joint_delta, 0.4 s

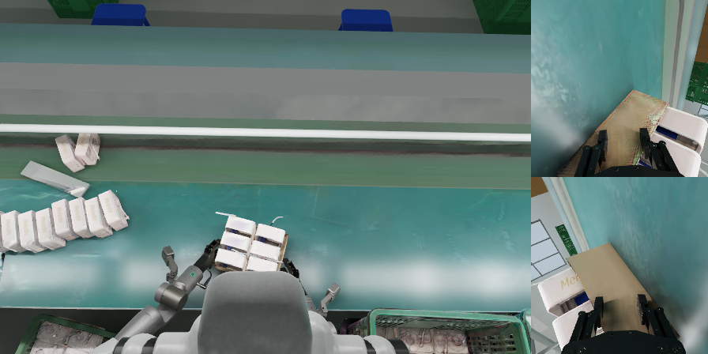R joints -21 42 -55 -107 135 -27 21, 275 -86 44, 84 36 -41, -47 12 -87, 41. L joints 27 44 24 -113 -124 -8 11, 337 145 47, 73 -40 -56, 55 -16 82, 40. Camera 22 1 1258, 44 -1 -90, 1 -100 2

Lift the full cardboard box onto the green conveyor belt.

R496474512505474499477499 L498499503499497503503499
